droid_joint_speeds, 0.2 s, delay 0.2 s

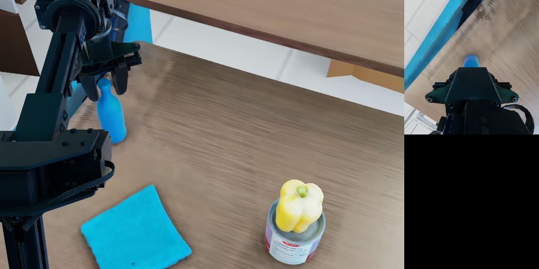R joints 28 31 -27 0 86 -21, 370 195 101, -1 0 -100, 74 -67 -1, 23. Camera 7 -127 572, 57 29 -77, 45 -89 0

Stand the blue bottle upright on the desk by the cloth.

[0.02, -0.10, -0.12, 0.00, 0.24, 0.00, 1.00]
